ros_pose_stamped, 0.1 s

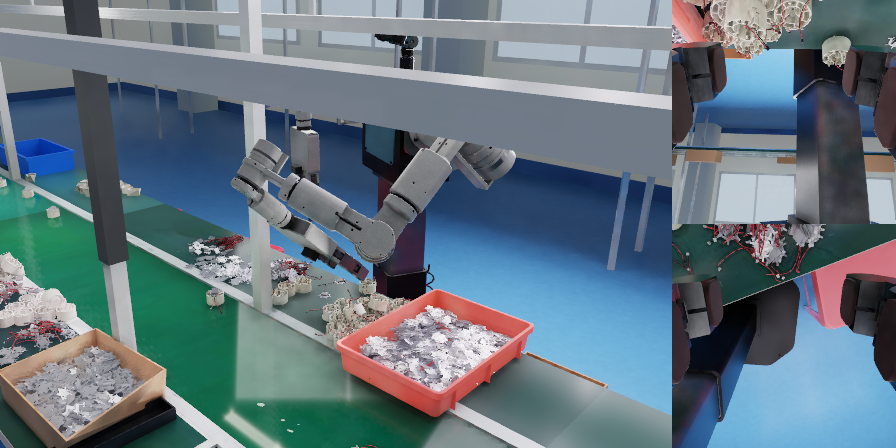R 260 -181 196, -2 1 -100, 5 -100 -1, 101. L 273 234 168, -69 -27 -67, 36 -93 1, 102. Camera 857 1739 889, -32 -88 -34, -94 34 0
right_pose: {position: {x: 0.2601, y: -0.1811, z: 0.1957}, orientation: {x: -1.000, y: -0.024, z: 0.008, w: 0.006}}
right_gripper: {position: 0.1010}
left_pose: {position: {x: 0.2727, y: 0.2342, z: 0.1681}, orientation: {x: 0.900, y: 0.165, z: -0.397, w: 0.077}}
left_gripper: {position: 0.1020}

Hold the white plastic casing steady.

right_pose: {position: {x: 0.2360, y: -0.1246, z: 0.1785}, orientation: {x: -0.999, y: -0.037, z: 0.004, w: 0.005}}
left_pose: {position: {x: 0.2363, y: 0.1982, z: 0.1387}, orientation: {x: 0.874, y: 0.231, z: -0.416, w: 0.105}}
